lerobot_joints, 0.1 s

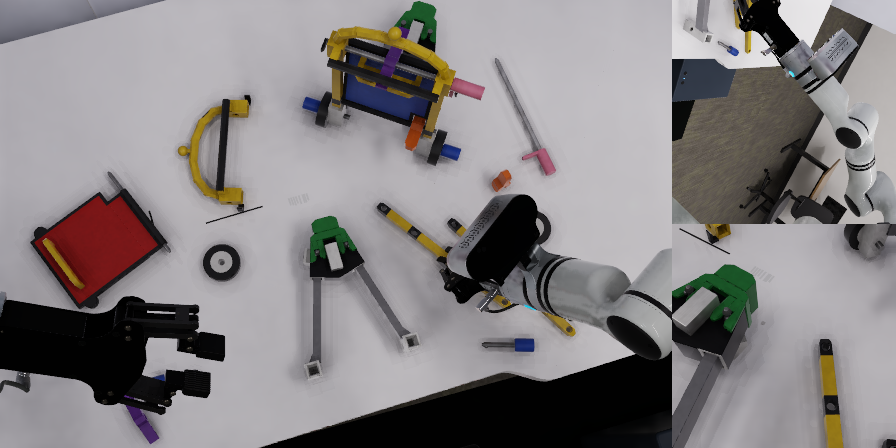R joints 8 111 -124 -72 27 34 -5, 332 -140 15, 42 29 -86, 58 -82 1, 9. L joints -41 -76 112 47 -134 -108 -17, 247 132 369, -37 -86 -35, 43 -49 76, 37. Camera 163 50 978, 25 -7 -97, -27 -96 0
{"right_j1.pos": 8.0, "right_j2.pos": 111.5, "right_j3.pos": -124.4, "right_j4.pos": -71.9, "right_j5.pos": 27.3, "right_j6.pos": 34.2, "right_j7.pos": -5.3, "right_grip.pos": 15, "left_j1.pos": -41.3, "left_j2.pos": -76.0, "left_j3.pos": 111.7, "left_j4.pos": 46.9, "left_j5.pos": -133.7, "left_j6.pos": -107.7, "left_j7.pos": -16.9, "left_grip.pos": 59}

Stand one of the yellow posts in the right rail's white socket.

{"right_j1.pos": 7.4, "right_j2.pos": 110.9, "right_j3.pos": -124.2, "right_j4.pos": -74.7, "right_j5.pos": 26.8, "right_j6.pos": 36.2, "right_j7.pos": -4.5, "right_grip.pos": 0, "left_j1.pos": -41.3, "left_j2.pos": -76.0, "left_j3.pos": 111.7, "left_j4.pos": 46.9, "left_j5.pos": -133.7, "left_j6.pos": -107.7, "left_j7.pos": -16.9, "left_grip.pos": 58}
